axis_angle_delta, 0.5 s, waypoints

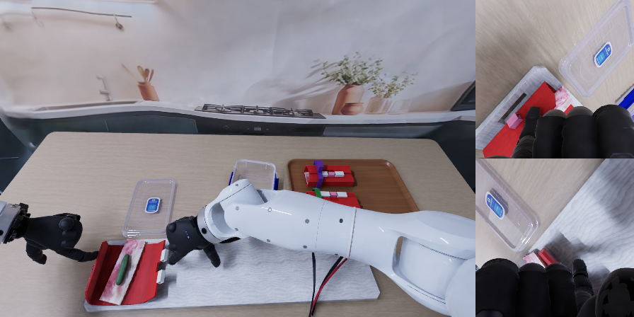R 386 104 53, 7 -15 -99, -7 -99 14, 91, tips -43 -95 208, -35 -213 200, -10 -146 111, 0 -145 100, 18 -139 91. L 388 407 79, 7 15 -99, 13 -98 -14, 93, tips -28 86 210, -17 204 208, -2 137 116, 12 137 103, 26 136 94. Camera 84 -9 698, 69 0 -72, -1 -100 0

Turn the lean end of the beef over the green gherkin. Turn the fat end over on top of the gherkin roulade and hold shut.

right position: 0.1 0.5 0.6; rotation: 0.85 -0.46 0.25 0.4; gripper: 9.4; thumb: 0.0 0.0 0.0; index: 0.0 0.0 0.0
left position: 0.6 -1.0 0.4; rotation: -0.47 -0.76 -0.45 0.5; gripper: 9.4; thumb: 0.0 0.0 0.0; index: 0.1 -0.1 0.0; little: 0.0 0.0 0.0
